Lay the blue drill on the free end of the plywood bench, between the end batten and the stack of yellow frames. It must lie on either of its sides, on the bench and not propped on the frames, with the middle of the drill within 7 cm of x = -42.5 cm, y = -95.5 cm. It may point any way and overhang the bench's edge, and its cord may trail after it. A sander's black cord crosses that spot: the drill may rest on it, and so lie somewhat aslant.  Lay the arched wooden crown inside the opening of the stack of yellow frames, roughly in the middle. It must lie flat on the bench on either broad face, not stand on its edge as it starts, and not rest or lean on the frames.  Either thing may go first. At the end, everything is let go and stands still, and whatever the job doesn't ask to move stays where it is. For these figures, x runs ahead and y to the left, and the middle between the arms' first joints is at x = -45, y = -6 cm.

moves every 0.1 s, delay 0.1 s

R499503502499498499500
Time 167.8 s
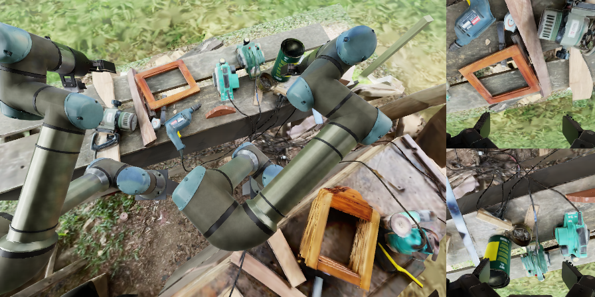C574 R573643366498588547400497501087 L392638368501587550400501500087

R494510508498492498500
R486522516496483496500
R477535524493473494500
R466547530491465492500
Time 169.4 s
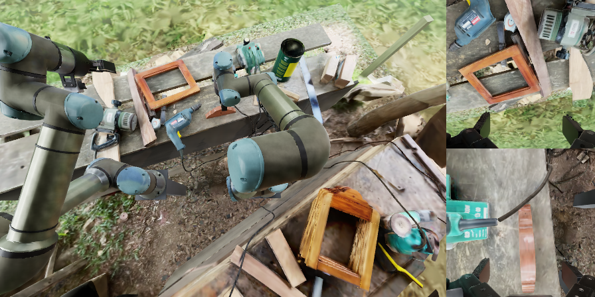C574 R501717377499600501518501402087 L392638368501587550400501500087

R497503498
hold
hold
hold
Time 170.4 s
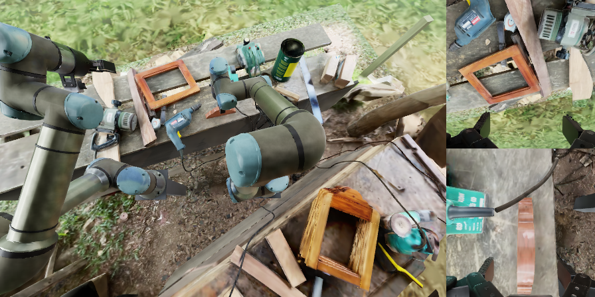C574 R499722376500600500522500402076 L392638368501587550400501500087

R502515500500500500492
R502515500500500500485
R501515500500500500492
R501513500500500500488
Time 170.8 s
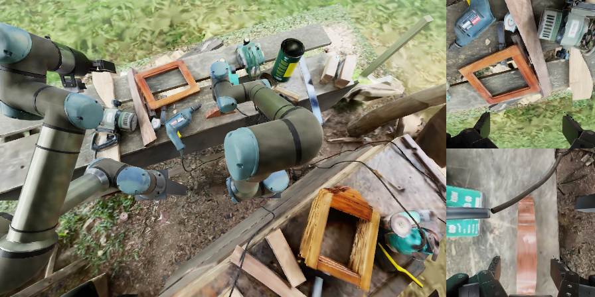C574 R500728376500600500522500402060 L392638368501587550400501500087

R501510500500500500495
R501507499499500500494
R501506499
R501504500500500500460
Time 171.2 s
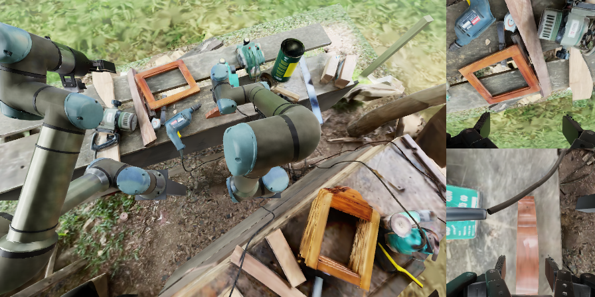C574 R500731376500600500522500402051 L392638368501587550400501500087

R501501500500500500460
R501501500500500500460
R501500499500500500466
R500500501500500500475
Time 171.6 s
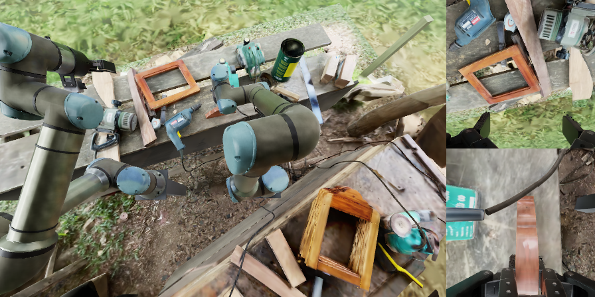C574 R500732376500600500522500402025 L392638368501587550400501500087

R500500500500500500475
R500500500500500500475
hold
hold
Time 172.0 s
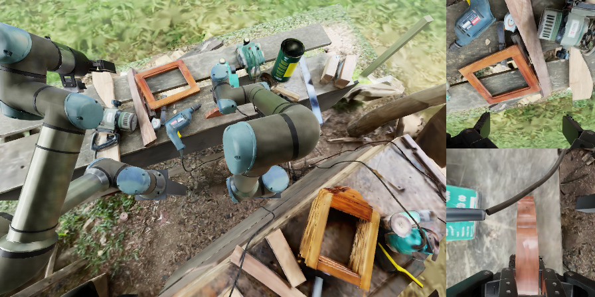C574 R500732376500600500522500402025 L392638368501587550400501500087

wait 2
R500497499
R499494498
R497490495
R494488492
R495491494
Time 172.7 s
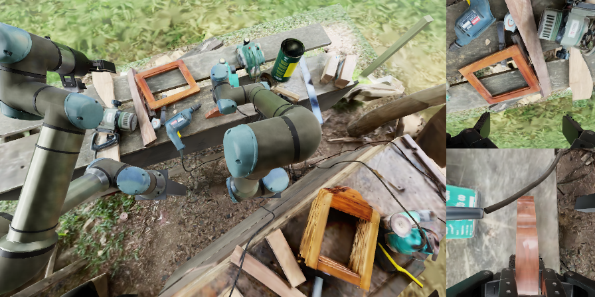C574 R500730374500600500522500402025 L392638368501587550400501500087

R495491494
R495490493
R494489493
R494489494
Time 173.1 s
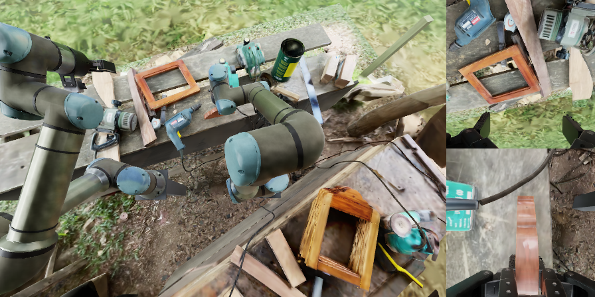C574 R498727372500600500522500402025 L392638368501587550400501500087

R494489493
R495489494
R495489494
R494488494
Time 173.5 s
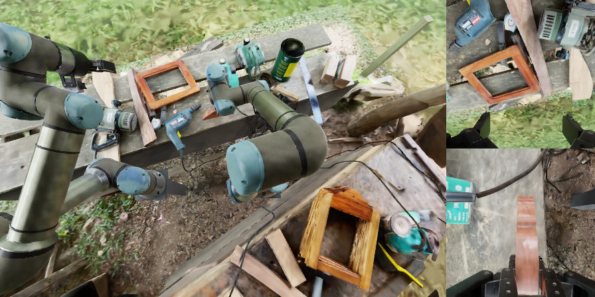C574 R496723369500600500522500402025 L392638368501587550400501500087

R495489494
R495489495
R495488494
R495490495
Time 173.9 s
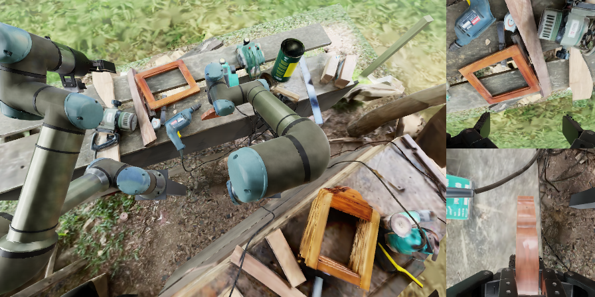C574 R495719367500600500522500402025 L392638368501587550400501500087

R496489495
R496488495
R496489496
R497490497
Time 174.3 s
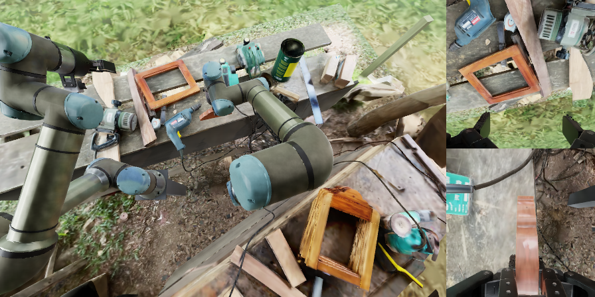C574 R493715365500600500522500402025 L392638368501587550400501500087

R497488496
R496484495
R496484496
R497485497
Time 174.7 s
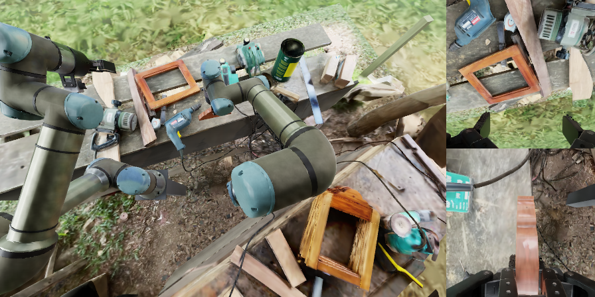C574 R492712363500600500522500402025 L392638368501587550400501500087

R497484498
R498490499
R499495500
hold
